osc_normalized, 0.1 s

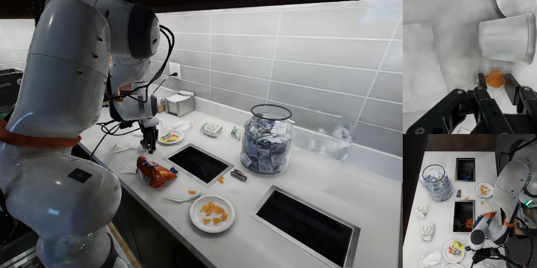R 409 422 12, 1 0 -100, 88 48 1, 30. Camera 16 -346 574, 60 62 -50, 72 -70 -1

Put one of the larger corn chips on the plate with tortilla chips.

[-0.005, 0.000, 0.042, 0.000, 0.000, 0.000, 0.32]
